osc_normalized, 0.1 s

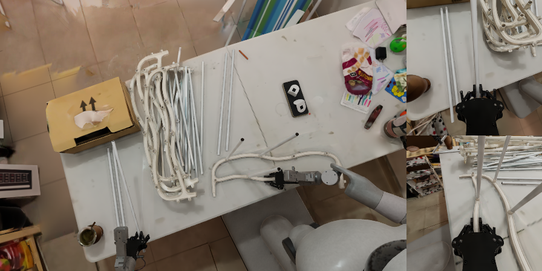R 271 -13 16, 39 75 -53, 89 -46 -1, 15. L 323 570 82, 45 -30 -84, -38 -92 13, 10. Camera 366 258 1231, 17 -9 -98, -46 -89 0

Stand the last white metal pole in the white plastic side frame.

[0.000, 0.000, 0.000, 0.000, 0.000, 0.000, 1.00, -0.017, -0.161, 0.046, -0.069, -0.117, -0.013, 1.00]
